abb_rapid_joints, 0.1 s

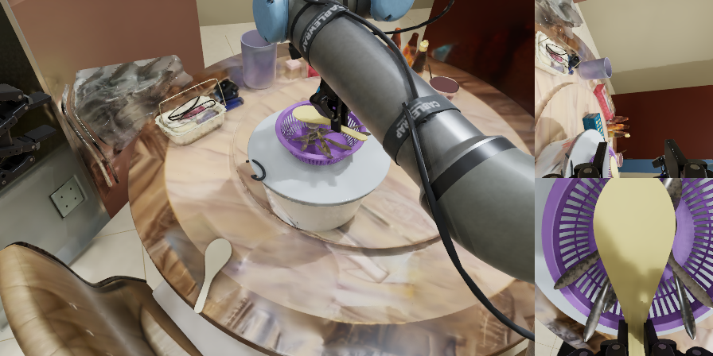R joints -74 -110 -65 -109 88 -13, 590 -289 326, -18 -10 -98, 49 -87 0, 15. L joints -55 -65 -126 -30 23 -46, 507 202 489, 80 -56 -24, 14 -23 96, 50. Camera -4 -23 854, 66 -13 -74, -19 -98 0
T_ROB_R: MoveAbsJ [-74.5,-109.8,-64.7,-108.9,87.9,-13.2], vmax, fine, tool0;
T_ROB_R: g_MoveTo 15.2;
T_ROB_L: MoveAbsJ [-54.7,-64.7,-125.9,-29.9,23.2,-46.2], vmax, fine, tool0;
T_ROB_L: g_MoveTo 49.9;

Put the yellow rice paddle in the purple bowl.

T_ROB_R: MoveAbsJ [-74.5,-109.5,-67.5,-106.3,88.0,-13.2], vmax, fine, tool0;
T_ROB_R: g_MoveTo 0.0;
T_ROB_L: g_MoveTo 50.5;
